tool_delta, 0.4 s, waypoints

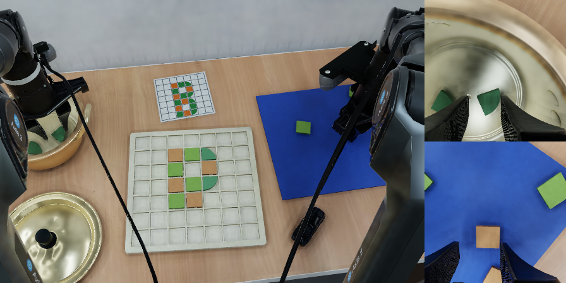R 261 629 410, -1 100 -2, 79 2 62, 44. L -285 629 408, 1 100 -2, 85 1 53, 33. Camera 655, 0 86 52, 100 0 0

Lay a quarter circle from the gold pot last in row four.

R500500500500500500501 L502503508500500501499
